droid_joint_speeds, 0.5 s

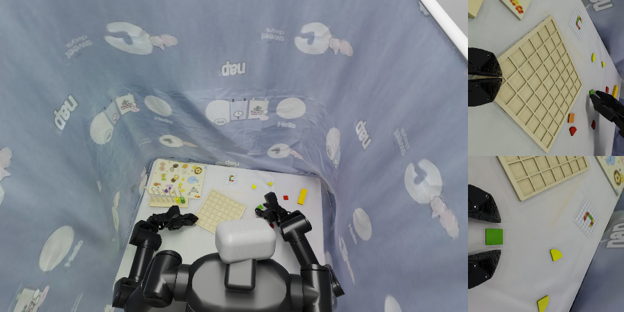R joints -7 -22 24 -111 -12 61 14, 463 -100 18, 52 38 -76, 59 -81 -1, 40. L joints 14 29 6 -94 -4 4 -65, 367 239 15, 34 -72 -61, -91 -42 -1, 0. Camera -95 15 1438, 52 3 -85, 8 -100 1

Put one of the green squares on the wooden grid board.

[0.00, 0.00, 0.01, 0.05, 0.01, -0.05, 0.00, 0.58, 0.00, 0.00, 0.00, 0.00, 0.00, 0.00, 0.00, 1.00]
